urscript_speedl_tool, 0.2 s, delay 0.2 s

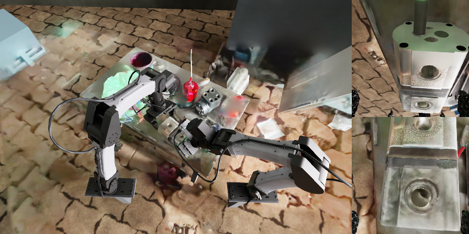R 48 780 365, -47 79 41, 66 0 75, 93. L -50 746 442, 16 97 -20, 70 3 71, 94. Camera 876, 1 85 53, 100 -1 0

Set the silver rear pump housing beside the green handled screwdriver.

speedl(in_tool([-0.031, 0.000, 0.024, -0.04, 0.01, 0.01]), a=5) # right
rq_move(0) # right
speedl(in_tool([0.015, 0.001, 0.058, 0.00, 0.00, 0.00]), a=5) # left
rq_move(0) # left
